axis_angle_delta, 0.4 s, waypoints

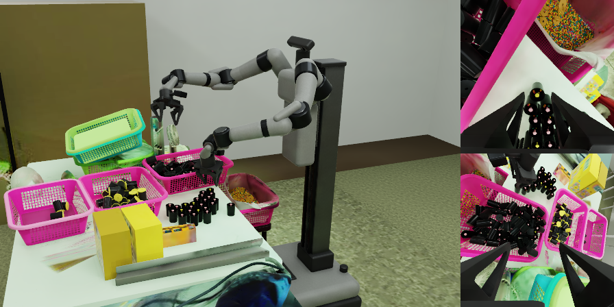R 566 -71 274, 9 58 -81, 85 38 37, 83. L 453 155 70, -16 -17 -97, -71 70 0, 46. Camera 954 1765 807, -32 -88 -34, -94 34 0

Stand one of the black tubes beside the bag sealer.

right gripper: 8.4
left position: 0.0 -0.2 -3.5; rotation: -0.73 0.07 -0.68 0.8; gripper: 4.7
